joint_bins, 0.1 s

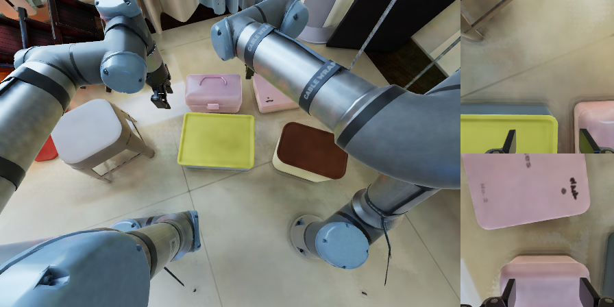R joints -56 -113 -82 -75 90 122, 610 -55 202, 0 0 -100, -100 -2 0, 63. L joints -81 -87 -111 -72 90 280, 464 236 215, 0 0 -100, 100 -2 0, 63. Camera 79 7 766, 31 1 -95, 1 -100 0

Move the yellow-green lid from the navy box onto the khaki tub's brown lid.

128 128 128 128 128 128 185 129 133 123 128 128 129 182
